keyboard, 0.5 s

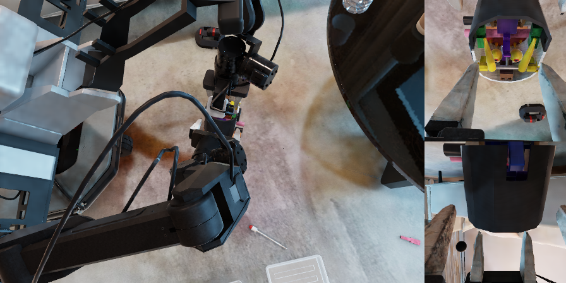R 16 724 296, 21 56 80, -97 1 25, 95. L 31 678 356, -2 100 -9, -97 1 25, 61. Camera 987, 0 94 33, 100 0 0

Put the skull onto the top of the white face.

R> f1 s17 q1 x1 L> d3 f13 w27 x41
